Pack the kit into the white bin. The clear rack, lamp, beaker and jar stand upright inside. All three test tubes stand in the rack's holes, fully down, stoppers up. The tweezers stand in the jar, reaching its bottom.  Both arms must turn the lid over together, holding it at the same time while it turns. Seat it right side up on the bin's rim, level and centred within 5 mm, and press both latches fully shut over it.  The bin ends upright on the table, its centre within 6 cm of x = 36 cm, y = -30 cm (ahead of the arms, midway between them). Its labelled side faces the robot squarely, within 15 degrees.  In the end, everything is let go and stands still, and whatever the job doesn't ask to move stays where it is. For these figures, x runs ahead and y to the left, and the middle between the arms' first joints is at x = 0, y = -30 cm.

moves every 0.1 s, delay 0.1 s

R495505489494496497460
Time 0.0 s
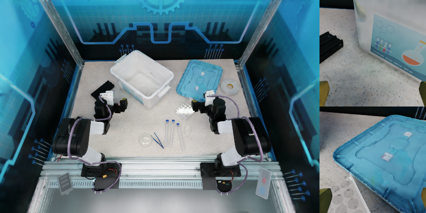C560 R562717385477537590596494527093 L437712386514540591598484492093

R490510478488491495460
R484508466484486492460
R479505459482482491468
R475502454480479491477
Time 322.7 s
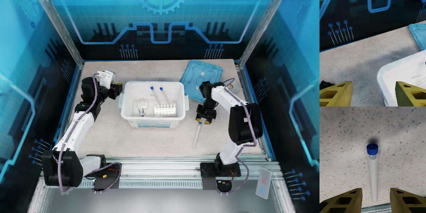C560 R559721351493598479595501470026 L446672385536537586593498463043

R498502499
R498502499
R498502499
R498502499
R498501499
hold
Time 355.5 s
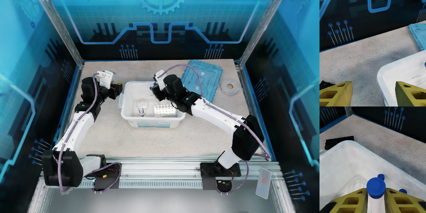C560 R496674379445546570577496564014 L446672385536537586593498463043

R526458483481511499500
R531476479475513498500
R534488478472514497500
R537498478470514496500
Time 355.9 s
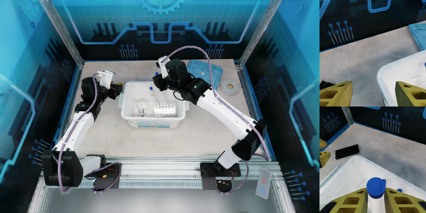C560 R499655376447551568581508557014 L446672385536537586593498463043

R539504476469513496500
R546505474471513496500
R551505471472512497500
R554508469475510496500
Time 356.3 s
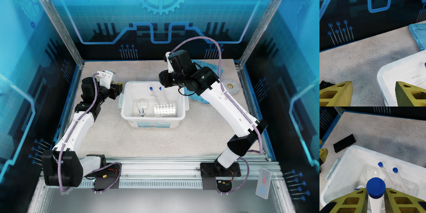C560 R507651372456566561588520543014 L446672385536537586593498463043

R555510469477509496500
R547509470482506496500
R547505469485506497500
R549502468487506498500
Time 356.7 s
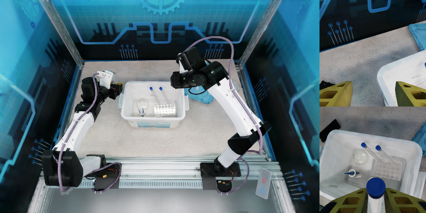C560 R520655369465579551593523529014 L446672385536537586593498463043

R541501472490504499500
R540509472488504498500
R536516473486504497500
R538523474484505497500
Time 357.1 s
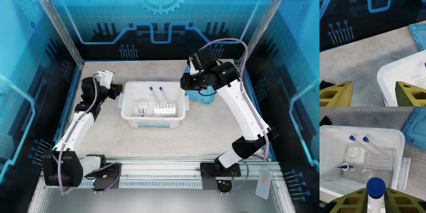C560 R530656366468582547595524521014 L446672385536537586593498463043

R537524473483506497500
R534525473483506498500
R530524474483505498500
R527526475483505498500
